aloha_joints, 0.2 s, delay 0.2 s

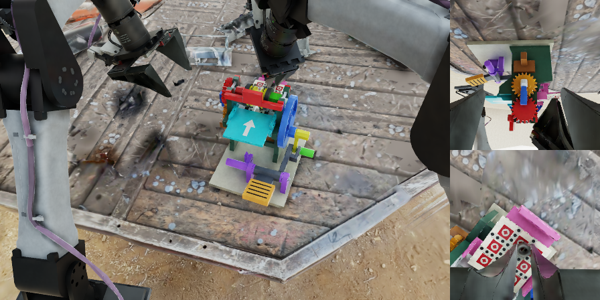R joints 38 130 126 -54 9 11, 433 16 138, 50 20 -84, 41 -91 3, 15. L joints 0 130 128 -93 20 -75, 408 212 152, -8 -33 -94, 97 -24 0, 85. Camera -82 1 558, 61 15 -78, 15 -99 -8
[0.006, 2.268, 2.230, -1.623, 0.342, -1.305, 0.98, 0.663, 2.267, 2.191, -0.946, 0.156, 0.187, 0.17]

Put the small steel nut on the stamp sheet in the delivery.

[0.006, 2.268, 2.230, -1.623, 0.342, -1.305, 0.99, 0.674, 2.247, 2.187, -0.951, 0.120, 0.185, 0.00]
